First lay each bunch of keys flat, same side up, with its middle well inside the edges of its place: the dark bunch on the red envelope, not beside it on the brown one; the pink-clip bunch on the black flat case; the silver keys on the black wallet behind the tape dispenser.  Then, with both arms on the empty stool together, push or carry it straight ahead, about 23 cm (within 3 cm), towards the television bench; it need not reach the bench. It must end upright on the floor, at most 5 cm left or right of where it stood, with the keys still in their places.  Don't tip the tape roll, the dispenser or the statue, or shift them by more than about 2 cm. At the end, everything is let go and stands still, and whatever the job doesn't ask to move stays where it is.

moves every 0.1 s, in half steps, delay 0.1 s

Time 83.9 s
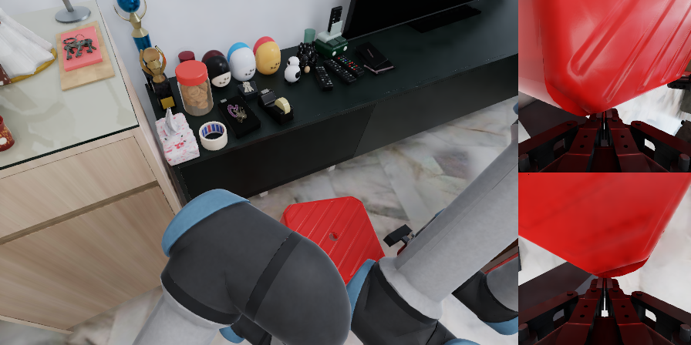C556 R598722305475595481581531549001 L548721297571571502569430517001

R485498532 L487490537
R486498533 L487492537
R485498534 L489492539
R485498532 L489492536
R485498532 L487490537
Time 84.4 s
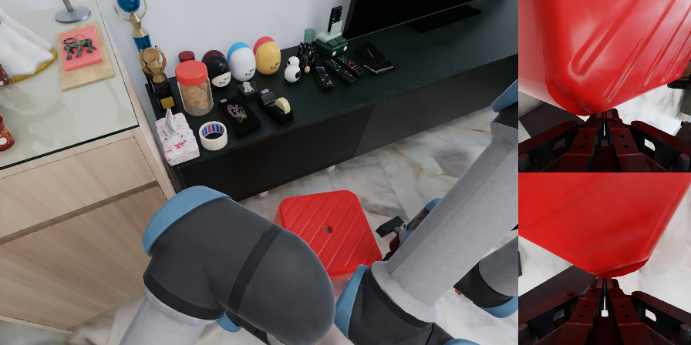C556 R594722312475595480581531549001 L545722304571571502569430517001

R485498532 L487490537
R484498533 L487490540
R484496533 L487490537
R485496532 L486490539
R486498533 L487490537
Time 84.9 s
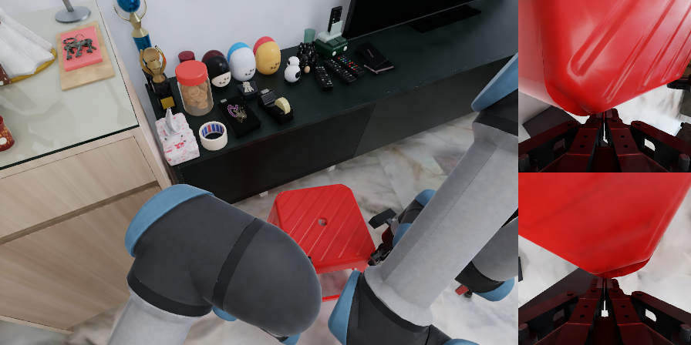C556 R591722318475595480581531549001 L542722310571571502569430517001

R485498532 L487490537
R484498533 L487490537
R484498530 L486490539
R484498533 L486490539
R485498532 L486490539
